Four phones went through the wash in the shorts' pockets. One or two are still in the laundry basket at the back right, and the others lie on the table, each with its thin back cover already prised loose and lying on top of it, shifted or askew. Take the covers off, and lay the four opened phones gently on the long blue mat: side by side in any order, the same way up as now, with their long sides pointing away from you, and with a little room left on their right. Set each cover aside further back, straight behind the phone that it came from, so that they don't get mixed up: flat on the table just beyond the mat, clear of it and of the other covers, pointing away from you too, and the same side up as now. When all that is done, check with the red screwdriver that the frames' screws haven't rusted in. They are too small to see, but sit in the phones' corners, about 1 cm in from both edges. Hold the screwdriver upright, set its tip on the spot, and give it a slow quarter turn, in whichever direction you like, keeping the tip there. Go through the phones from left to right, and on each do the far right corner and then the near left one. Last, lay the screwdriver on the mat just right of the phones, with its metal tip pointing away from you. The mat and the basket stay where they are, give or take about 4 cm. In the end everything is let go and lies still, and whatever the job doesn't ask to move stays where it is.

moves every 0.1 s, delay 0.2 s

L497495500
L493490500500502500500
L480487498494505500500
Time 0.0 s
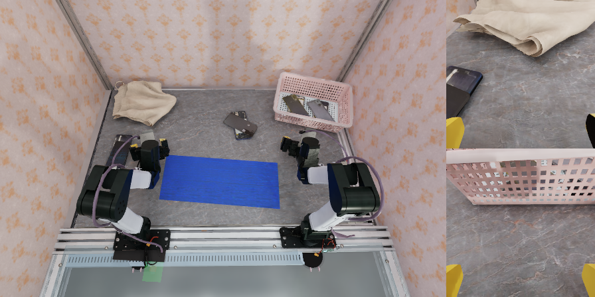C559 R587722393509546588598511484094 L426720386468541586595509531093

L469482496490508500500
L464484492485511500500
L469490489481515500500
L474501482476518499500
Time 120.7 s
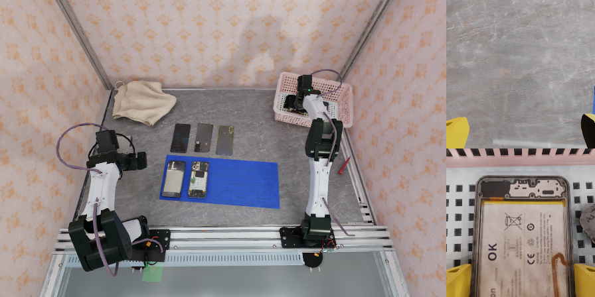C559 R597731449515585551596500472076 L415711359495586550600500510086

R497415504514499498490
R497424503513499498490
R497428504512499498490
R494413497514499498490
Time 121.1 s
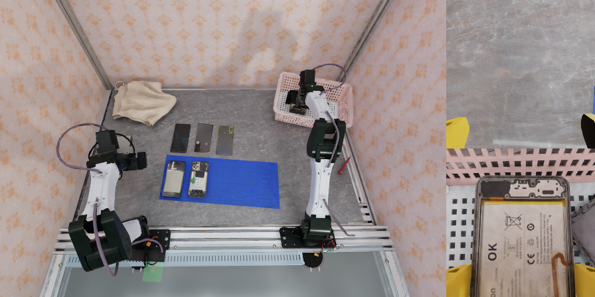C559 R597724449515583553596500472076 L415711359495586550600500510086

R494419498513499498490
R495424499513500498490
R493416492513500498490
R492429492511499498490
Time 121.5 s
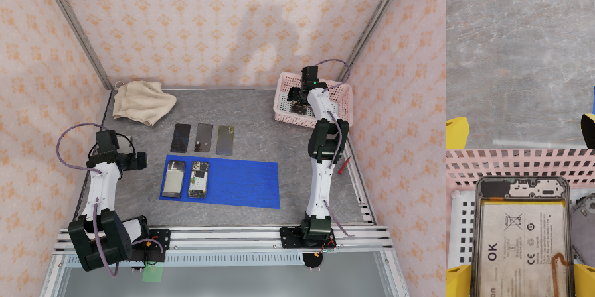C559 R597714448516581556596501473076 L415711359495586550600500510086

R484420481510499498490
R484428485510499498490
R477421477510498498490
R481432483510498499490
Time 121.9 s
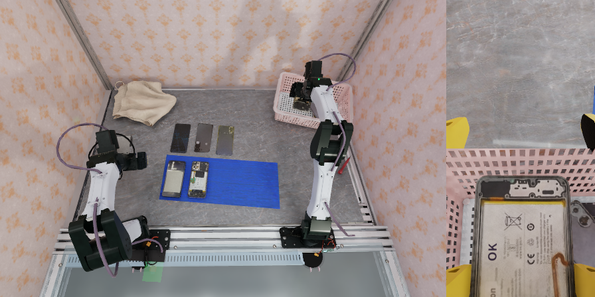C559 R596705444517580557596500472076 L415711359495586550600500510086

R476438477509499500490
R472441474509499500490
R467443470509500500490
R461448470509500501490
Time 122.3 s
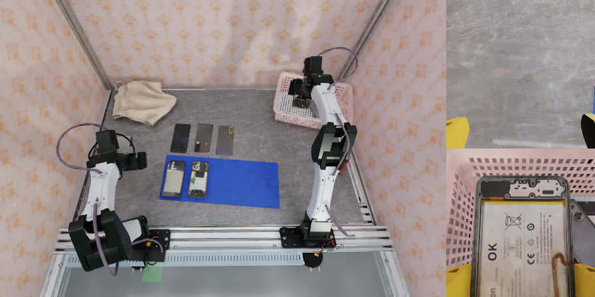C559 R591697438516580558597498475076 L415711359495586550600500510086

R459453471510501502490
R460461471509502502490
R462468472508503502490
R463471475509503502490
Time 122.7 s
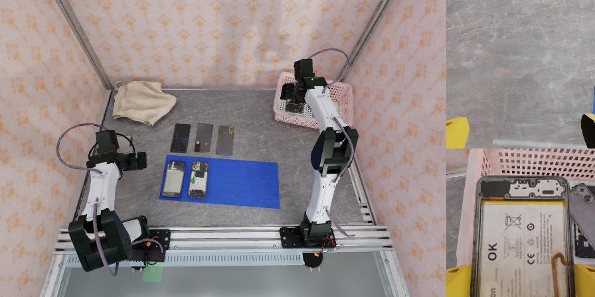C559 R579694428515581556598497479076 L415711359495586550600500510086

R464472476509503503490
R465472476510503503490
R465470478511503504490
R465471478511504504490
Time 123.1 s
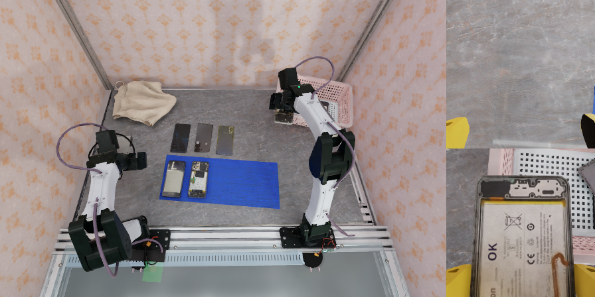C559 R568699419515584552598495481076 L415711359495586550600500510086

R465471478512503504490
R465473477511503504490
R466474475511503505490
R467473475511503505490
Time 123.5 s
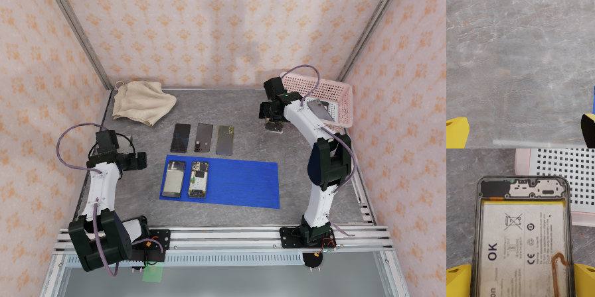C559 R557703409515585550598494482076 L415711359495586550600500510086

R468474474511503506490
R469475474511503506490
R469476474511502506490
R469478474511502507490
